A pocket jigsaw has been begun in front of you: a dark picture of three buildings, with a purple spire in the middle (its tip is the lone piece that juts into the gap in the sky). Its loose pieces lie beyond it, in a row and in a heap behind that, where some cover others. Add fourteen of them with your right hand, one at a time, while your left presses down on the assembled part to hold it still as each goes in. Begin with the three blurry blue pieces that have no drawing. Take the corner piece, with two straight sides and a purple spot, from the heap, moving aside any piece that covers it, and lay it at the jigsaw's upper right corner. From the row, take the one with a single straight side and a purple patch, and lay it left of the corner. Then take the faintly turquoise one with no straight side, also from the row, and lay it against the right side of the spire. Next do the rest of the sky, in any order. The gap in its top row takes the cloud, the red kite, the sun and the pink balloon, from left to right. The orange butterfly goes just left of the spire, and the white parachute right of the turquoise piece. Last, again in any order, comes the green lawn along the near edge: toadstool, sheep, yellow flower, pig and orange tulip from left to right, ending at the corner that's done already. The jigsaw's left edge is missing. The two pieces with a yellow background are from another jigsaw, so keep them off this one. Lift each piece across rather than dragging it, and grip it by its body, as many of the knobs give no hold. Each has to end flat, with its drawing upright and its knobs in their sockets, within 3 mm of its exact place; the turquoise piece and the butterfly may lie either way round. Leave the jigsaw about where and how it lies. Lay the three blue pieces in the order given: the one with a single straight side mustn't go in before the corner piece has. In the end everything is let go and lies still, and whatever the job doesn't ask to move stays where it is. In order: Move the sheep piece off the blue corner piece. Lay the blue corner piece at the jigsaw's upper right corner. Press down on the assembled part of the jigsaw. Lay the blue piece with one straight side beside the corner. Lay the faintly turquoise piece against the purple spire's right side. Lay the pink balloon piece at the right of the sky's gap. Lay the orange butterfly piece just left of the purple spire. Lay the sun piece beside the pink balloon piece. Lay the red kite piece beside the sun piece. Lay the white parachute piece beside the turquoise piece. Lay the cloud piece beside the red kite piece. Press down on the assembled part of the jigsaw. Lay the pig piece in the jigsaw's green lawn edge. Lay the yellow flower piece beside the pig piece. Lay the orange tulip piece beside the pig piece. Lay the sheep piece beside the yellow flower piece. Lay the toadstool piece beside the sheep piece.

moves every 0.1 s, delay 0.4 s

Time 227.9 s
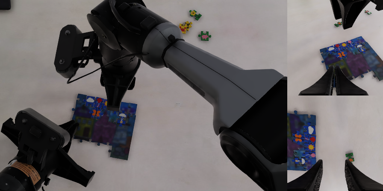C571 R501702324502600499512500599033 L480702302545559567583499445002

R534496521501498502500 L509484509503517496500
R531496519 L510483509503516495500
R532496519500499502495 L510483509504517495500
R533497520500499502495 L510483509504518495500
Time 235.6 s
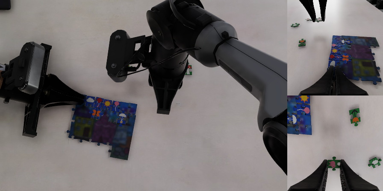C571 R517704321502600495510504599017 L483707314590544491491499400002

R468489475505501502500
R468489475504501502500
R470490477504501502500
R473490481504501502500
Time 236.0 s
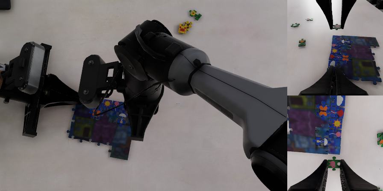C571 R507704310503600496512504599017 L483707314590544491491499400002

R476490485504501502500
R483489493504500502500
R485493496504500502500
R486495498504500502500
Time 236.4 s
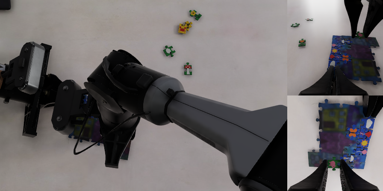C571 R499704299503600496514503599017 L483707314590544491491499400002

R486497498504500502500
R487496499504500502500
R489495501504499503500
R490496504504499503500
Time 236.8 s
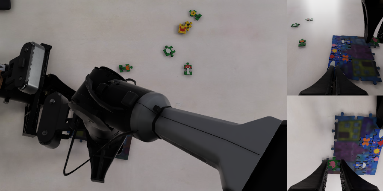C571 R495704295503600497516502599017 L483707314590544491491499400002

R492498506504500503500
R493500505503500503500
R494501505503500503500
R495499504503499502500
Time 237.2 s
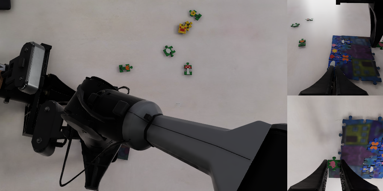C571 R493705292504600497517502599017 L483707314590544491491499400002

R496497504503499502500
R496495503503499502500
R496494503503499502500
R496494503503499502500
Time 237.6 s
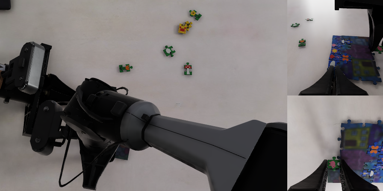C571 R492707293503600498518501598017 L483707314590544491491499400002

R496494503503499502500
R497494503
R497495503
R498495502
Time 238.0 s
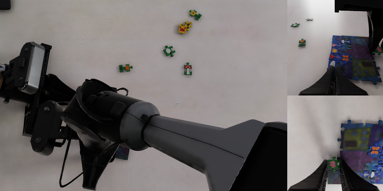C571 R492708293503600498518501598017 L483707314590544491491499400002

R499497501
R499498501
hold
hold
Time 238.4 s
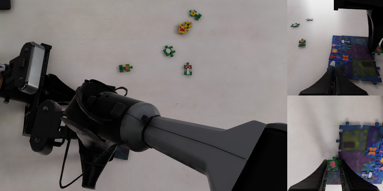C571 R492707294502600500518500598017 L483707314590544491491499400002

hold
R500501500
R500502499
R499503499
R499504498499499499500
R500505498
R500506497
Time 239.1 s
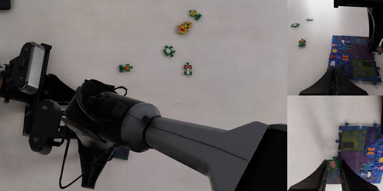C571 R491706294501600501517499598017 L483707314590544491491499400002

R500506497
R500506498
R500506498
R500506498
R500506499
R501505499
